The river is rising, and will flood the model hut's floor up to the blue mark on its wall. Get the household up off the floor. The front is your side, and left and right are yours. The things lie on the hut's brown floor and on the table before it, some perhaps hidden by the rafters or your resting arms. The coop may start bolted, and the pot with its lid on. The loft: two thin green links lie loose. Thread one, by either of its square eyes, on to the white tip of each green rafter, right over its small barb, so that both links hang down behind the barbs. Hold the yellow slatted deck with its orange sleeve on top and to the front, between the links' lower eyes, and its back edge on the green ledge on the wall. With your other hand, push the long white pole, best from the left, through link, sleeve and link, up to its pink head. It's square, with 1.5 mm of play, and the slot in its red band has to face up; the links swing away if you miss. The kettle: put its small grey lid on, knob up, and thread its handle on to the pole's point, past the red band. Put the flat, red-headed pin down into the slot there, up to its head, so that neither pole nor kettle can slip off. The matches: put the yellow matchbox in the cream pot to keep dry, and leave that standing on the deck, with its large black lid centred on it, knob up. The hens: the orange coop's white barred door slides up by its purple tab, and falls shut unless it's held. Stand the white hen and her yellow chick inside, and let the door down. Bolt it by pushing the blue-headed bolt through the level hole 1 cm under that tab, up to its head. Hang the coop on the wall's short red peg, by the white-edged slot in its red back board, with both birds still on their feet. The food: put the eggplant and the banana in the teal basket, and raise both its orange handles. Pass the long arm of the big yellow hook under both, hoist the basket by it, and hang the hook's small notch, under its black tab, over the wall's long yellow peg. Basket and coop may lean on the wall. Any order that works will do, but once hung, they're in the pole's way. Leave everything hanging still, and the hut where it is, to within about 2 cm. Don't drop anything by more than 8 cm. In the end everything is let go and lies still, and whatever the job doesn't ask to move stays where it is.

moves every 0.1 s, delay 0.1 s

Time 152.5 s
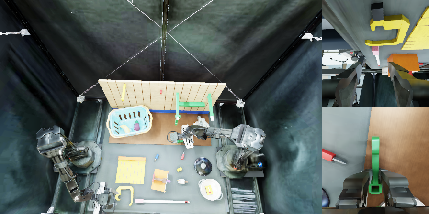C564 R551803335491600500513501401011 L449784248574566492512500599044

R500499501500500500489
R500499501500500500489
R500493501
R500488501
R499486501
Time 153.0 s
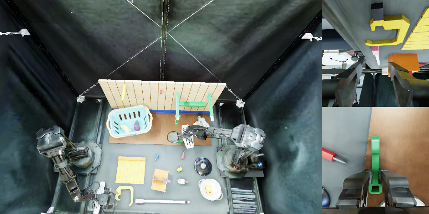C564 R551803335492600499513501401011 L449784248574566492512500599044

R498482502
R499481502
R499483501
R499489502
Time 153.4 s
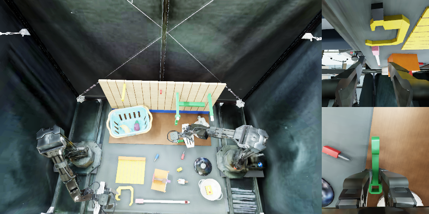C564 R551798335492600499514500401011 L449784248574566492512500599044

R499493501
R499496502
R499496502
R499496502
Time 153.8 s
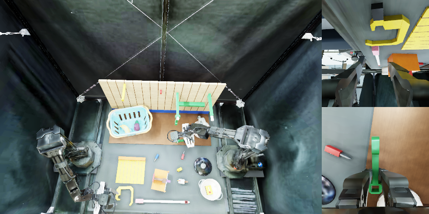C564 R551796335492600499514500401011 L449784248574566492512500599044

R499496502
R499497501
R499498501
hold
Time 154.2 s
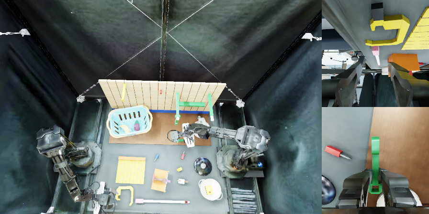C564 R551795335491600500513501401011 L449784248574566492512500599044

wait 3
R502500499501498499490
R507499494502494496490
R515498487504487491490
R523497480506478486490
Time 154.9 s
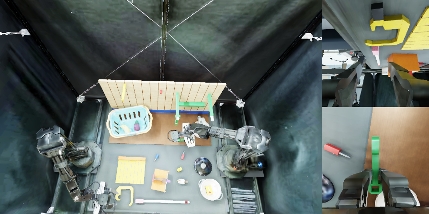C564 R552794336493600502517503401011 L449784248574566492512500599044

R532494478510472481490
R538490481514467478490
R540484488517464475490
R539477496521463474490
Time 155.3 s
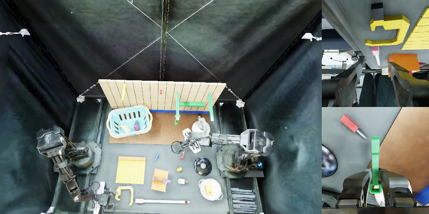C564 R561790329512598516548508413011 L449784248574566492512500599044

R535469504526464475490
R527461509530464477490
R519455512532465479490
R510450512534468483490
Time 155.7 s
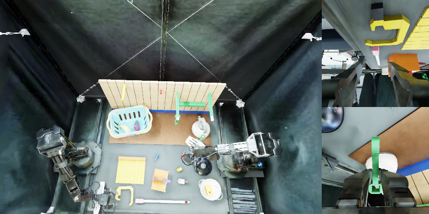C564 R570778330522582552582513445011 L449784248574566492512500599044

R503448510534472487490
R498448506532475490490
R497452502529479493490
R496458499526483496490
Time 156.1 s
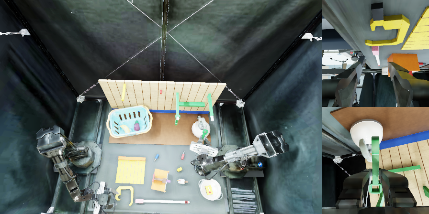C564 R570759332509554584596516479011 L449784248574566492512500599044

R496467497521486497490
R498480498514491497490
R500491499508495497490
R500497500505497497490
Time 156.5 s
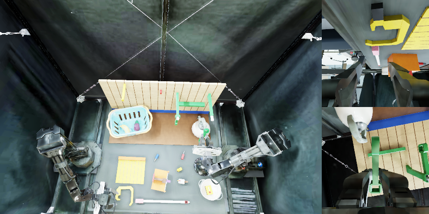C564 R569748330497537593598519496011 L449784248574566492512500599044

R500500500504498496490
R500501500503498496490
R500502500503498496490
R500502500503498497490
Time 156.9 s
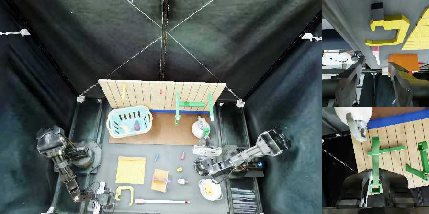C564 R569748330497536593598519496011 L449784248574566492512500599044

R500502500503499497490
R500501500502499498490
hold
hold
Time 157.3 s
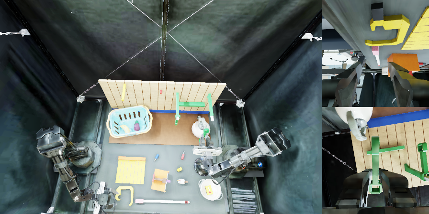C564 R569748330496534594599517498011 L449784248574566492512500599044

R507497506506501497490
R520487520519502491490
R530478528530503487490
R528478524528503488490
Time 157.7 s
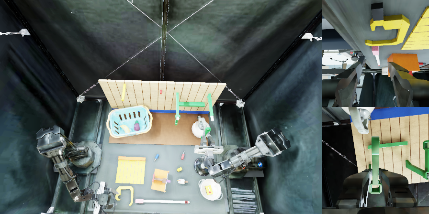C564 R573746334498520598600510500011 L449784248574566492512500599044

R516486513516503493490
R507494506506502497490
R503499503
R503500503
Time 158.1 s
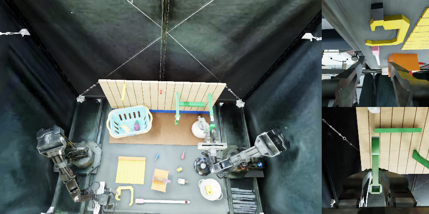C564 R577742338500502600600502500011 L449784248574566492512500599044

R503500503
R502500502
R502500502
hold
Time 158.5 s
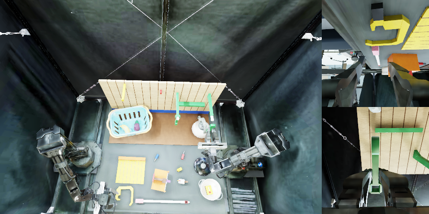C564 R578742338501502600600501499011 L449784248574566492512500599044

hold
R501500502
R500500503
R500500504
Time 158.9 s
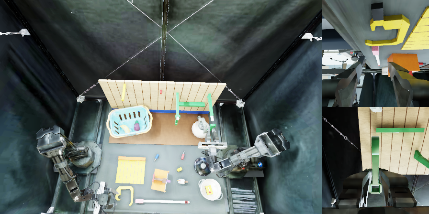C564 R578742339502501600600501498011 L449784248574566492512500599044

R499500505
R500500505
R500500505
R500500505
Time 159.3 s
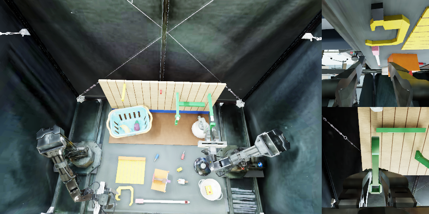C564 R578742340502501600600501498011 L449784248574566492512500599044

R499500504
R499500502
hold
hold
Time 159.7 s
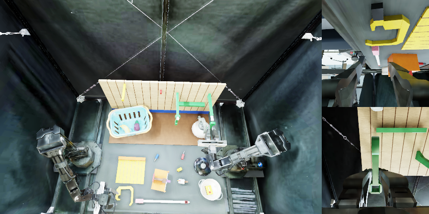C564 R578742341502501600600501498011 L449784248574566492512500599044

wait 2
R500500503
R500500505501501501490
R501500509
R501500510
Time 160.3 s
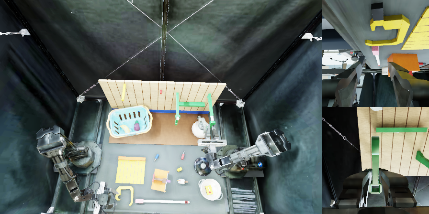C564 R578741343502501600600501498011 L449784248574566492512500599044

R500500507
R499500506
R499500507
R500500508
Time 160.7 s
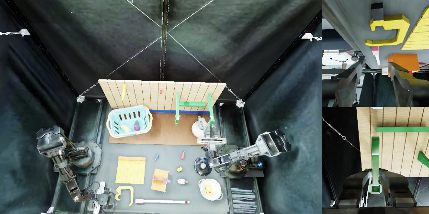C564 R578741345503501600600501497011 L449784248574566492512500599044

R501500507
R500500506
R500500506
R500500506
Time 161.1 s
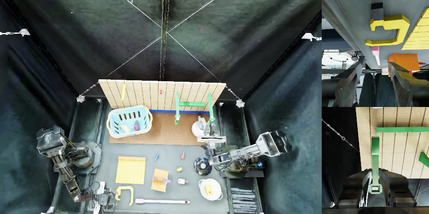C564 R578742348503501600600502497011 L449784248574566492512500599044

R500499504
R500499504
R500500504
R500500505
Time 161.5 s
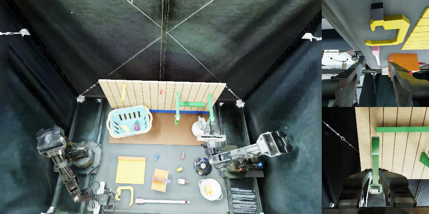C564 R578741349503501600600502497011 L449784248574566492512500599044

R500500505
R500500505
R500502503
R500503502
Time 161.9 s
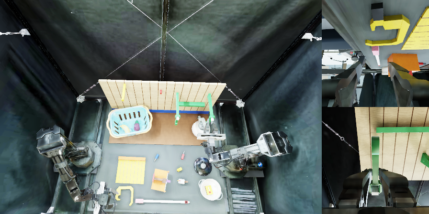C564 R578742351503501600600502497011 L449784248574566492512500599044

R500504500
R500504500
R499503500
R499502500
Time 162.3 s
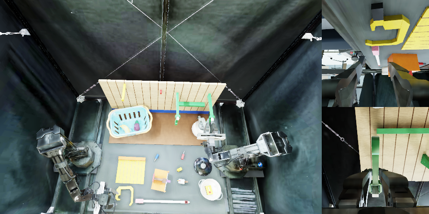C564 R579743351503501600600501497011 L449784248574566492512500599044

hold
hold
hold
hold
hold
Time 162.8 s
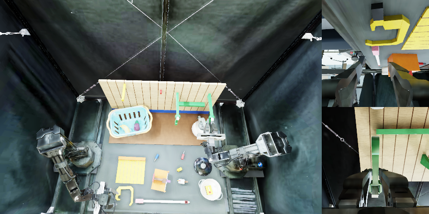C564 R578743351503501600600501497011 L449784248574566492512500599044

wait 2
R501500500500500500527
R500500500500500500527
R500500500500500500520
hold
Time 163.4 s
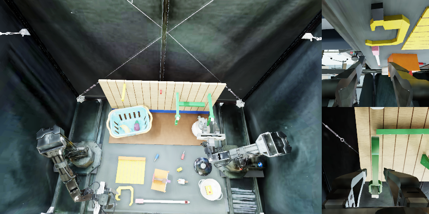C564 R578743351503500600600501497035 L449784248574566492512500599044

hold
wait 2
R500500497
R500500494
R500500492
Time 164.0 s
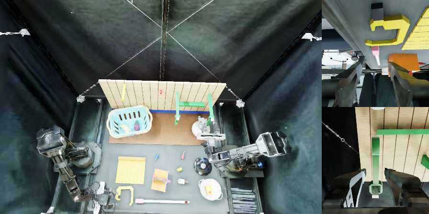C564 R579743351503501600600501497036 L449784248574566492512500599044

R498499491
R497499492
R497499492
R497499492
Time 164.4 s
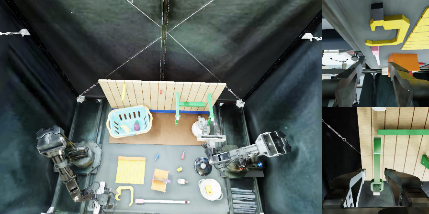C564 R579743349504501600600501496036 L449784248574566492512500599044

R497499492
R496499493
R496498493
R496498492
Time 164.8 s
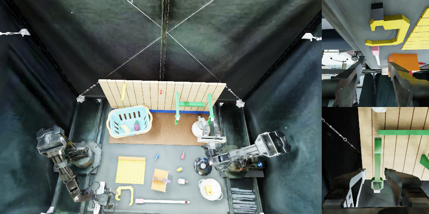C564 R579744347504501600600500496036 L449784248574566492512500599044

R496498492
R495498492
R496498492
R496498492
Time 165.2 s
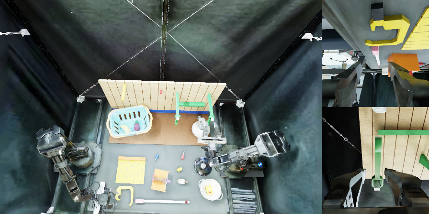C564 R579744346504500600600500496036 L449784248574566492512500599044

R496498493
R496498495
R496498497
R496498497
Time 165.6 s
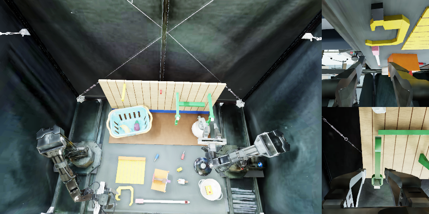C564 R579744345504500600600500496036 L449784248574566492512500599044

R496498497
R496498498
R498499499
hold
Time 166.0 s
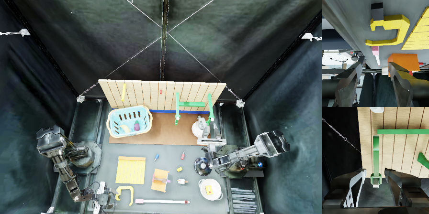C564 R579743344503501600600501497036 L449784248574566492512500599044

hold
R498501499
R495504498497501502500
R491507497494503505500
R485512496490505508500
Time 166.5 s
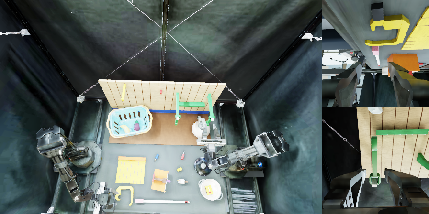C564 R577744343504502600600503496036 L449784248574566492512500599044

R481517494487507510500
R475522492484509512500
R471527491482511514500
R465532488480513517500
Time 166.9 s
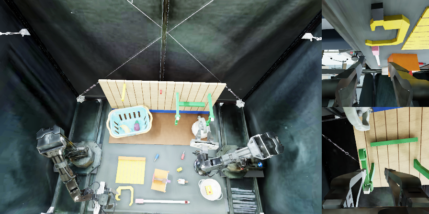C564 R569750340510519598598514488036 L449784248574566492512500599044

R459535484478514520500
R452538481476516522500
R446539478475517524500
R440540475475518525500
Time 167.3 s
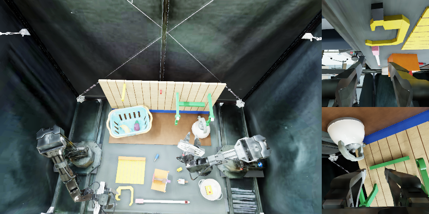C564 R553762334517547587589531466036 L449784248574566492512500599044

R434540473474519527500
R429539471473520528500
R425535471473521529500
R421530472474521529500
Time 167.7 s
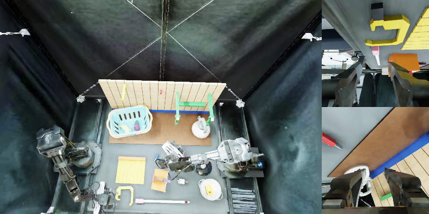C564 R533776325516572567570540441036 L449784248574566492512500599044

R419526473474521529500
R419520475475521528500
R421514478475521528500
R423507482477520527500
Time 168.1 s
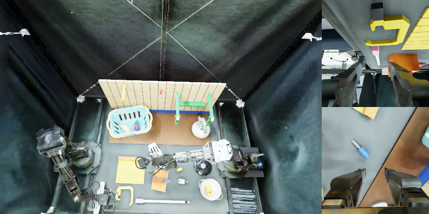C564 R503790314501593537536534413036 L449784248574566492512500599044

R428501485478519525500
R433495489480517523500
R440490492481515521500
R448487495484514519500
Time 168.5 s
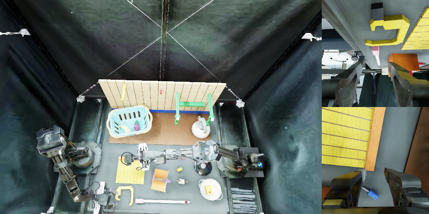C564 R481796307483597515510517402036 L449784248574566492512500599044

R457484498486512517500
R466482501490509514500
R476481503493506511500
R484480504496504508500
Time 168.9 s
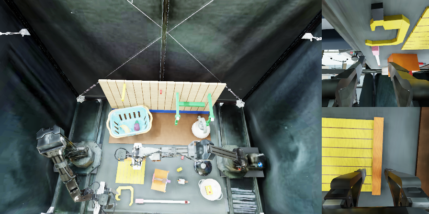C564 R469798305471596505497504400036 L449784248574566492512500599044

R489481505498503506500
R491481505498502505500
R493481505498502505500
R493480506499502505500
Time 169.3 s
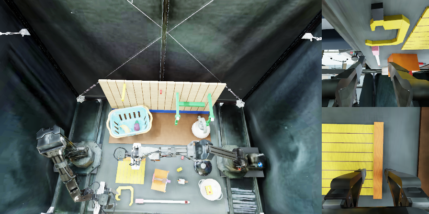C564 R468798305470595503495502400036 L449784248574566492512500599044

R493481506499502505500
R494482506499501505500
R495483504499501504500
R497485501500500503500
